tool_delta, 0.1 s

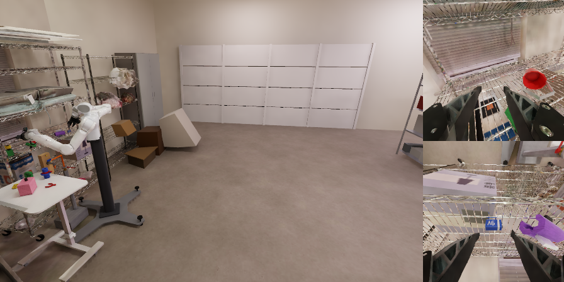R -1716 786 2571, -52 85 5, -15 -3 -99, 65. L -1843 726 2013, -86 25 45, 49 16 86, 48. Camera 1026, 0 35 94, 100 0 0

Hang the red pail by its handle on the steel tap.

R500500500500500500501 L507517513486488504481
